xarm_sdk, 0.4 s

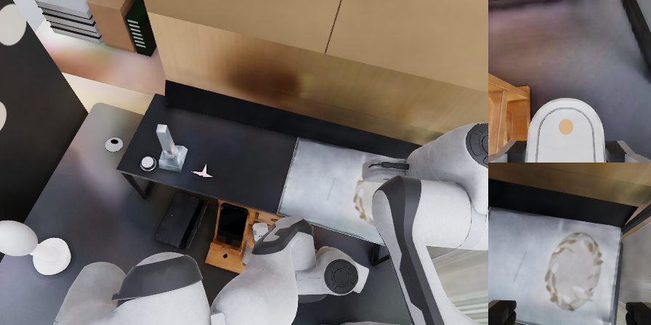R 330 -313 433, 23 -1 -97, -2 -100 0, 78. L 221 -218 102, 31 -9 -95, -34 -94 -2, 49. Camera 8 6 1133, 43 2 -90, 8 -100 1
right.set_servo_cartesian([330.1, -313.3, 433.3, 179.9, -13.5, -1.1])
right.set_gripper_position(848)
left.set_servo_cartesian([220.9, -217.5, 102.2, -179.0, -18.6, -20.3])
left.set_gripper_position(529)

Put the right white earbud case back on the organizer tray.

right.set_gripper_position(850)
left.set_servo_cartesian([231.6, -144.0, 119.8, -179.4, -19.5, -11.9])
left.set_gripper_position(480)
